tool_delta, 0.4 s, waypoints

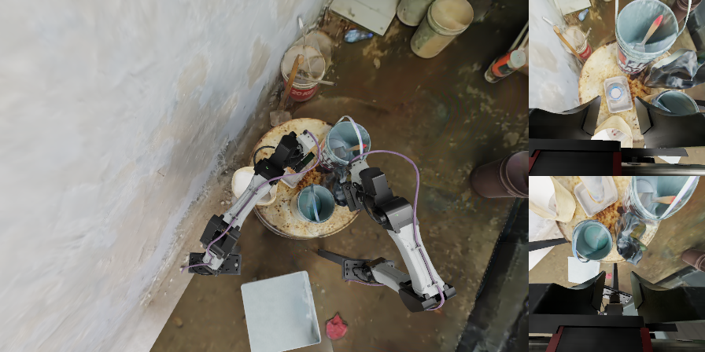R 306 970 120, -15 90 42, 91 -4 41, 50. L 131 1053 294, 61 62 50, 64 -1 -77, 68. Camera 1317, 0 98 19, 100 0 0

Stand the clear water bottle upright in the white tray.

R500499500500500500501 L503487430506497493501
